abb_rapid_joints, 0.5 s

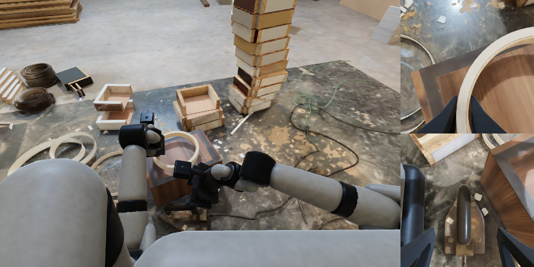R joints -17 36 -62 -125 -2 49 -33, 342 95 196, 3 62 -78, 100 -4 0, 65. L joints 11 5 5 -124 6 80 3, 523 232 183, 53 4 -84, 9 -100 1, 14. Torso joints 23. Base. Camera 65 61 740, 69 0 -72, 0 -100 -1
T_ROB_R: MoveAbsJ [-16.9,35.7,-62.0,-125.5,-2.5,49.3,-33.1], vmax, fine, tool0;
T_ROB_R: g_MoveTo 65.2;
T_ROB_L: MoveAbsJ [10.5,4.8,4.9,-123.6,6.0,79.9,2.9], vmax, fine, tool0;
T_ROB_L: g_MoveTo 14.0;
Set_torso [22.7];
Set_base [0.0,0.0,0.0];

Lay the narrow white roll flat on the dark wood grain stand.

T_ROB_R: g_MoveTo 64.9;
T_ROB_L: MoveAbsJ [11.7,3.5,4.6,-122.1,0.3,77.7,-0.4], vmax, fine, tool0;
T_ROB_L: g_MoveTo 0.0;
